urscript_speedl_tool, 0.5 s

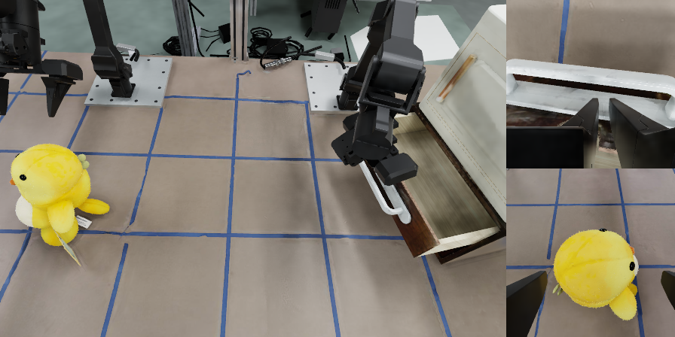R -407 404 386, -1 67 -74, -100 0 1, 86. L 292 504 345, 35 93 -12, -20 20 96, 8. Camera 690, 4 83 55, 100 -4 0

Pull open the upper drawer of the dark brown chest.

speedl(in_tool([0.000, 0.000, 0.000, 0.00, 0.00, 0.00]), a=5) # right
rq_move(0) # right
speedl(in_tool([0.011, -0.018, -0.090, 0.27, 0.11, -0.08]), a=5) # left
rq_move(0) # left
